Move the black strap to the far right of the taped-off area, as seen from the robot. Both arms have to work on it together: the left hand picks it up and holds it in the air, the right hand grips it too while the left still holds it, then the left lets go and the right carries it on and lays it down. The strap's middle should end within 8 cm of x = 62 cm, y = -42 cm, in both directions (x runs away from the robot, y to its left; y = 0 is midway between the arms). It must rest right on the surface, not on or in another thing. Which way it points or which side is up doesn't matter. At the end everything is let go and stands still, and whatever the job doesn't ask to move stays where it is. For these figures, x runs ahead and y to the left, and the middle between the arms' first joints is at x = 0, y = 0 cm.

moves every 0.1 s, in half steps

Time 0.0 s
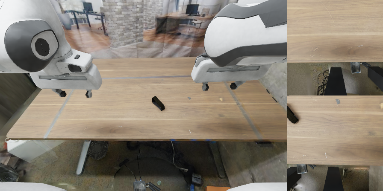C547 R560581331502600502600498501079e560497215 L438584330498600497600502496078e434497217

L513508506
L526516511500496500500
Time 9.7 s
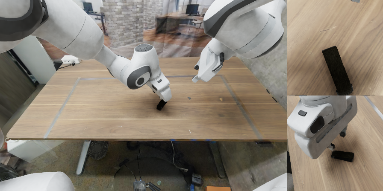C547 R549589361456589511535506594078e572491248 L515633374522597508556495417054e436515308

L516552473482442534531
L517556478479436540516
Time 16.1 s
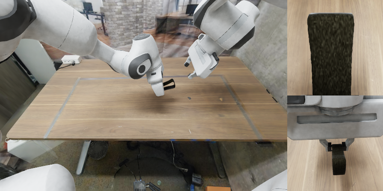C547 R546596376448586502503500600078e559494272 L519624380532595501500501400027e427519312

hold
L499504498
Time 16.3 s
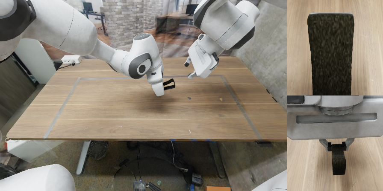C547 R546596376448586502504500600078e559494272 L519624380532595501500501400027e427519312

L499504498
L499504498
hold
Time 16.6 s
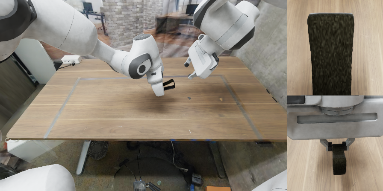C547 R546596376448586502504500600078e559494272 L519624380531595501500501400027e427519312

hold
hold
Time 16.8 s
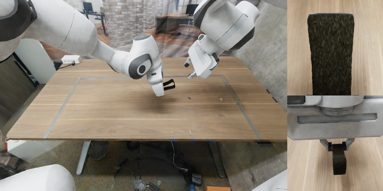C547 R546596376448586502503500600078e559494272 L519625379531595501500501400027e427519312

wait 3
R489506501
R480516505
R458540509500498500500
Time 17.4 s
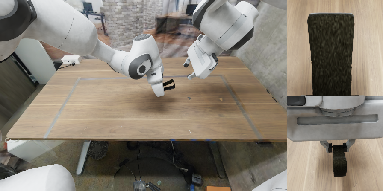C547 R544597376448585501503500600078e559494272 L519625379531595501501501400027e427519312

R440564514501496498500
R439582518499496496495
